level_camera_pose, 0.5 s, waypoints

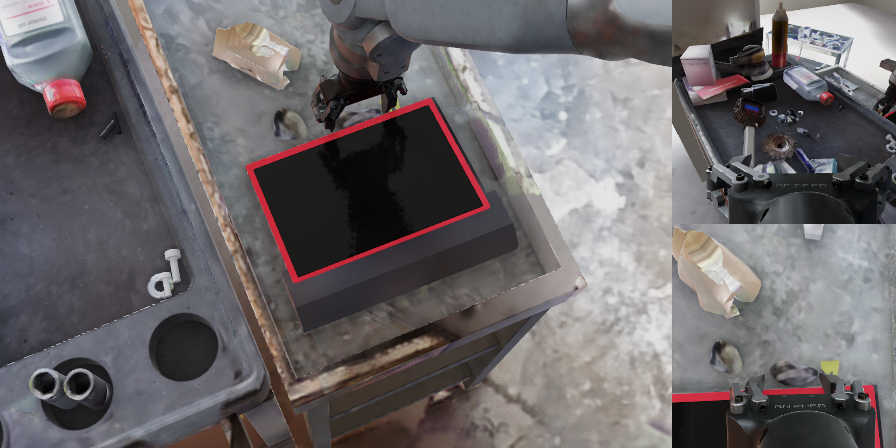R 26 1040 489, -2 100 5, 94 1 35, 66. L -462 691 130, 19 59 78, 98 -5 -20, 102. Camera 865, 0 95 32, 100 0 0
R506760372498600505594501535066 L385673283519559578598495480102

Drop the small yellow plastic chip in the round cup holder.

R507760373498600505594500535053
